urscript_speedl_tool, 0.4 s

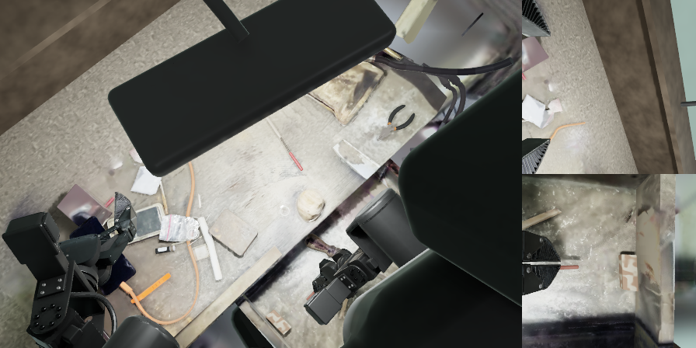R 126 966 12, -23 95 -22, -69 0 72, 4. L -275 659 140, -23 57 79, 96 1 28, 108. Camera 906, 0 96 27, 100 0 0

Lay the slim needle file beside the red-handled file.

speedl(in_tool([-0.004, 0.004, -0.012, 0.02, 0.02, -0.02]), a=5) # right
rq_move(255) # right
speedl(in_tool([0.000, 0.000, 0.000, 0.00, 0.00, 0.00]), a=5) # left
rq_move(0) # left
